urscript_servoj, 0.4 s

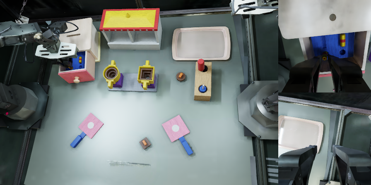R joints -66 -36 36 -7 65 18, 244 -377 222, 42 7 -90, 16 -99 0, 26. L joints 35 -12 40 0 61 -55, 145 260 93, 1 0 -100, 0 -100 0, 10. Camera -241 -192 854, 33 20 -92, 7 -98 -18
servoj([-1.1502, -0.6299, 0.6339, -0.1176, 1.1280, 0.3086]) # right
rq_move(149) # right
servoj([0.6177, -0.2068, 0.6994, 0.0064, 1.0642, -0.9619]) # left
rq_move(215) # left

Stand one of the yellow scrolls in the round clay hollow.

rq_move(150) # right
servoj([0.6159, -0.2390, 0.6555, 0.0065, 1.1174, -0.9627]) # left
rq_move(255) # left
